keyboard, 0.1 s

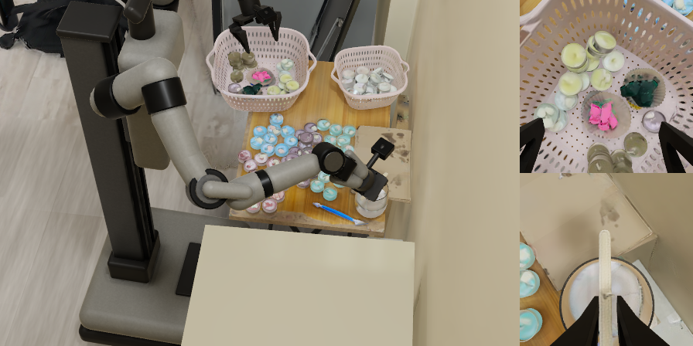R 282 1681 1300, 38 81 44, 76 -1 -65, 14. L 4 1623 1755, 28 86 -43, -85 2 -52, 89. Base. Camera 1782, 0 78 62, 100 0 0

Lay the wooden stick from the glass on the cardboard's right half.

R> f1 x8
